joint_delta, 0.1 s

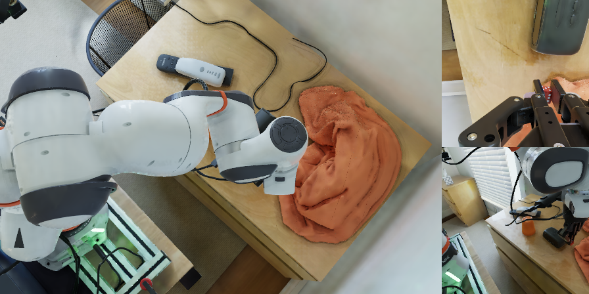R joints -44 11 12 -139 -3 150 59, 417 -264 81, 0 0 -100, 100 0 0, 16. Camera 163 -351 1281, 17 17 -97, 72 -69 0

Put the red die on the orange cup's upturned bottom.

R510453524458515496519484
